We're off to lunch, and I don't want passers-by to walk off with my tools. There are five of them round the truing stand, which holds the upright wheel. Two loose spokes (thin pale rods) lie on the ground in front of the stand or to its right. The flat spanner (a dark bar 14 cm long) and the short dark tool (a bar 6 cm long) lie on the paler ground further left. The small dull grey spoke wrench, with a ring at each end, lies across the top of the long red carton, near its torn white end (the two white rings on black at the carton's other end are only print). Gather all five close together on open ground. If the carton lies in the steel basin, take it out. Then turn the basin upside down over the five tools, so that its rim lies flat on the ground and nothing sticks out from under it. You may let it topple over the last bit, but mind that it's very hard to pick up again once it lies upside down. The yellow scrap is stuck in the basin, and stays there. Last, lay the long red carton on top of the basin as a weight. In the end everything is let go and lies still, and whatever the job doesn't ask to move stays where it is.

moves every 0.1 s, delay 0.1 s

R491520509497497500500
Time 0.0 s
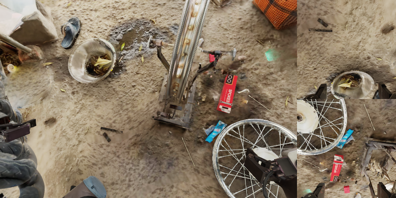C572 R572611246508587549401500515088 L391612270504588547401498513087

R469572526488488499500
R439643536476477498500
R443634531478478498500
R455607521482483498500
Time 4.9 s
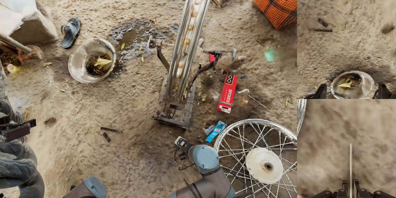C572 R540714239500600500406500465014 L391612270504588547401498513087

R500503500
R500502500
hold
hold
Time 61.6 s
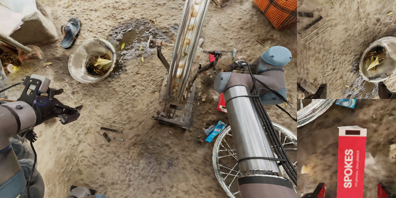C572 R603695321500600500406500533088 L423627293512586550430472565087

L520508504502508503500
L510504502501504502500
L504503501
L502502501
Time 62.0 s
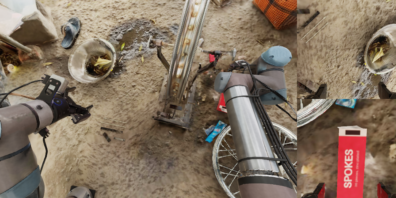C572 R603695321500600500406500533088 L429629294514585551437468571087

hold
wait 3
L499502503
L497507510501500502500
L493514522502501504500
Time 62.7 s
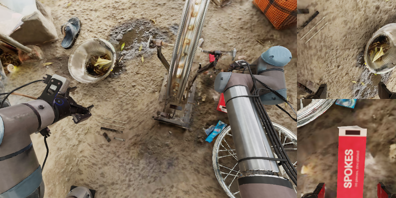C572 R603695321500600500406500533088 L430630295513585551438467571087

L489523535504501508500
L485533549505502511500
L481543560507502514500
L479553567508503517500
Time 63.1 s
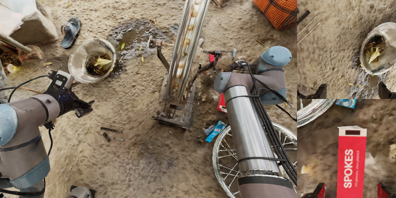C572 R603695321500600500406500533088 L427634302509584553440462571087

L478562571509503519500
L477569571509503521500
L478575567510502522500
L479578561510501522500
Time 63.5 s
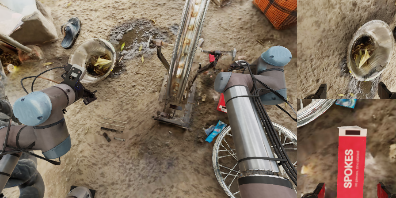C572 R603695321500600500406500533088 L422648319498581559449448569087

L480580553510501522500
L482579543510500521500
L483577533509500520500
L485572523508500519500
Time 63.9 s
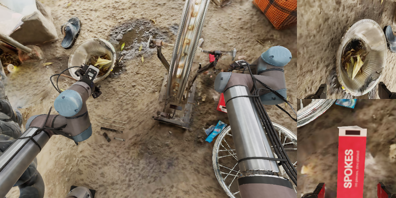C572 R603695321500600500406500533088 L417667333484574565460434564087

L487565515507499517500
L489555509506499515500
L491545504505499512500
L493532501503499509500
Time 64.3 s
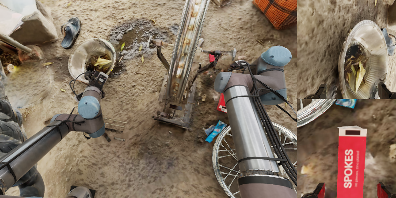C572 R603695321500600500406500533088 L414683338473567570471425560087

L495521500502500505500
L497512500501500503500
L498506500
L499503500
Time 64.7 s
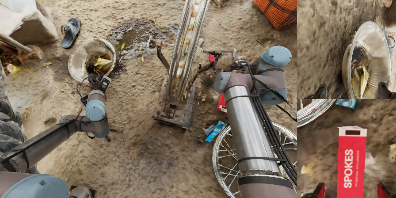C572 R603695321500600500406500533088 L413689338469563571475423558087

hold
hold
hold
hold
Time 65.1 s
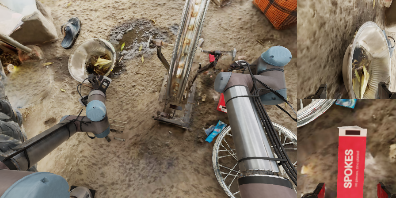C572 R603695321500600500406500533088 L412690338469563571475422558087

hold
L499504504500500500479
L497508508500500500479
L496512512500500500479
L495513516
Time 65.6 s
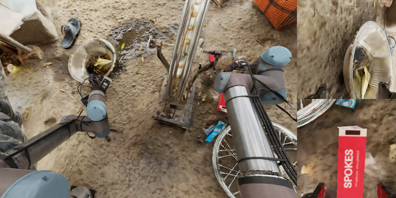C572 R603695321500600500406500533088 L412691338469563571475423558081

L494515517500500500469
L494515518500500500479
L494516518500500500479
L494516518501500500479
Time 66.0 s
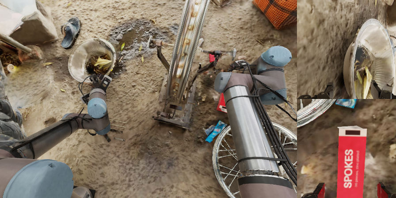C572 R603695321500600500406500533088 L411694342469563571475423558060

L495513515501500500487
L496511512
L496509511
L496508511
